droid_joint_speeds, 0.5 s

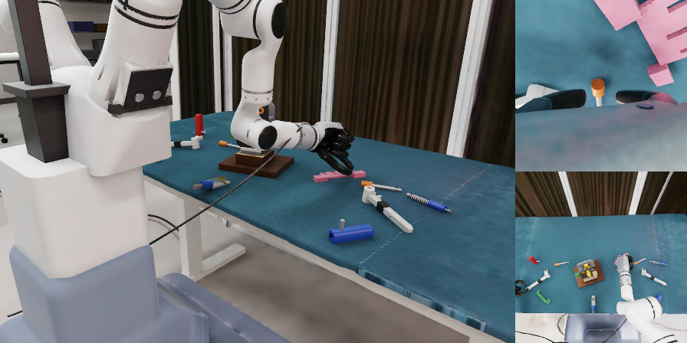R joints 91 -117 -27 -61 18 72 -70, 515 -206 40, 25 -52 -81, 91 40 2, 29, tips -10 97 121, -26 120 148, -24 69 86, -40 74 73, -55 78 62. L joints -19 -80 -3 -68 61 54 -34, 393 432 40, 39 -66 -64, 86 52 0, 27, tips -12 95 120, 3 121 150, 10 72 83, 28 75 80, 45 79 71. Camera -314 -648 377, 70 63 -35, 67 -74 0

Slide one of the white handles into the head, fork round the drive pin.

[-0.06, -0.06, -0.11, 0.07, -0.05, 0.02, -0.09, 0.66, 0.000, 0.000, 0.000, 0.000, 0.000, 0.000, 0.000, 0.000, 0.000, 0.000, 0.000, 0.000, 0.000, 0.000, 0.000, 0.00, 0.00, 0.00, 0.00, 0.00, 0.00, 0.00, 0.68, 0.000, 0.000, 0.000, 0.000, 0.000, 0.000, 0.000, 0.000, 0.000, 0.000, 0.000, 0.000, 0.000, 0.000, 0.000]
